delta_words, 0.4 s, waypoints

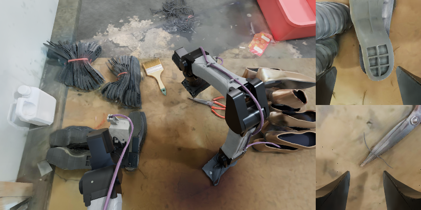R 162 764 326, 37 93 7, 51 -14 -85, 42. L -127 665 45, 5 89 46, 100 -1 -9, 77. Camera 821, 0 95 33, 100 0 0

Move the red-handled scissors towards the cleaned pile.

R right 47 up 12 near 18 tipaway 6 cw 20 tipright 2 open 5 L left 1 up 5 near 2 tipaway 1 open 1
